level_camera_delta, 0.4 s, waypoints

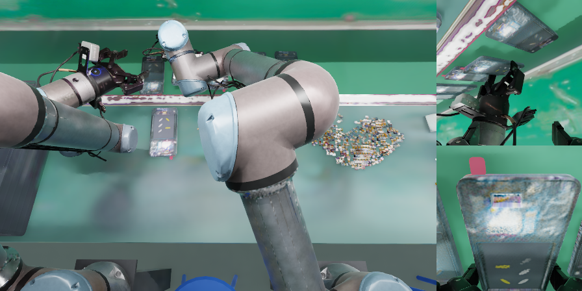R -128 751 692, -2 86 51, -100 -4 2, 87. L -245 596 546, 58 32 75, -72 -24 66, 87. Camera 780, -1 91 42, 100 1 0

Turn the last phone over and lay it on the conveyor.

R498516502505499496484 L489498499499499501501
